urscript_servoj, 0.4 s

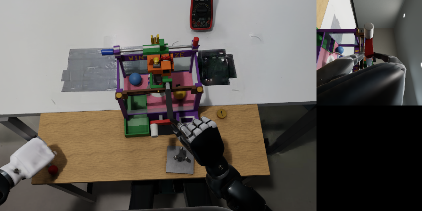R joints -21 -21 36 -12 -65 4 -42, 391 -26 221, 67 74 -1, 1 0 100, 17, tips -6 90 168, -6 134 176, -16 97 119, -34 98 119, -51 98 109. L joints -33 80 -57 -22 49 1 -11, 351 340 30, 22 21 -95, 69 -72 0, 18, tips -14 97 169, -14 142 176, 1 103 122, 22 107 121, 38 110 118. Camera 149 -7 872, 40 1 -92, -3 -100 -3
servoj([-0.3596, -0.3637, 0.6268, -0.2020, -1.1368, 0.0761, -0.7377]) # right
rq_move(209) # right
set_thumb([-0.006, 0.090, 0.168]) # right
set_index([-0.006, 0.134, 0.176]) # right
set_middle([-0.016, 0.097, 0.119]) # right
set_ring([-0.034, 0.098, 0.119]) # right
set_little([-0.051, 0.098, 0.109]) # right
servoj([-0.5756, 1.4041, -0.9992, -0.3765, 0.8572, 0.0107, -0.1841]) # left
rq_move(207) # left
set_thumb([-0.014, 0.097, 0.169]) # left
set_index([-0.014, 0.142, 0.176]) # left
set_middle([0.001, 0.103, 0.122]) # left
set_ring([0.022, 0.107, 0.121]) # left
set_little([0.038, 0.110, 0.118]) # left

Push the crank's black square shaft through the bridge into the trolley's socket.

servoj([-0.3877, -0.3587, 0.6202, -0.1633, -1.1232, 0.0641, -0.7467]) # right
rq_move(255) # right
rq_move(194) # left
set_thumb([-0.014, 0.098, 0.168]) # left
set_middle([0.001, 0.103, 0.121]) # left
